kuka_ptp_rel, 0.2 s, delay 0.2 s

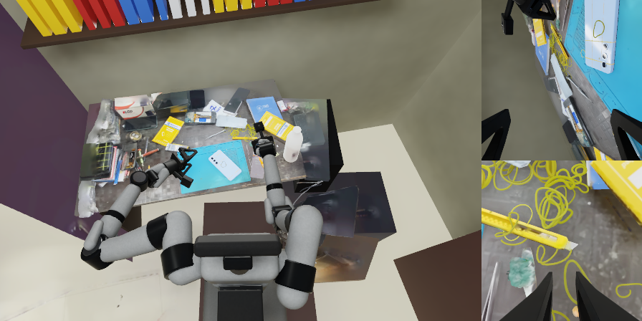R joints -8 -9 -5 -86 -21 58 -20, 605 -91 15, 58 18 -79, 30 -95 0, 20. L joints 7 76 -3 -120 -42 -32 -6, 454 206 153, 59 -67 -45, -23 39 -89, 89. Camera -117 -20 1213, 47 2 -88, -1 -100 -2

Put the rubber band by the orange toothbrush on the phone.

R: PTP_REL {A1 -0.15, A2 -0.04, A3 0.01, A4 0.16, A5 0.00, A6 0.04, A7 0.01}
R: GRIP(0.0)
L: GRIP(90.0)
